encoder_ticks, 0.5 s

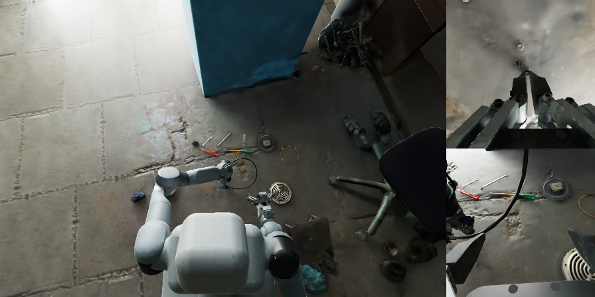R joints -115 72 28 122 11 -13 3, 296 -216 228, 80 11 -59, 14 -99 2, 101. L joints 11 -83 78 -59 48 -25 51, 381 -23 9, 1 1 -100, 17 99 1, 6. Camera 77 -24 1554, 33 0 -94, 0 -100 0
741,2870,2363,3440,2177,1897,2087,101,2169,1100,2933,1373,2595,1766,2626,6

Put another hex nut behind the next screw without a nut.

741,2870,2363,3440,2177,1897,2087,101,2156,1165,2931,1248,2585,1807,2675,3
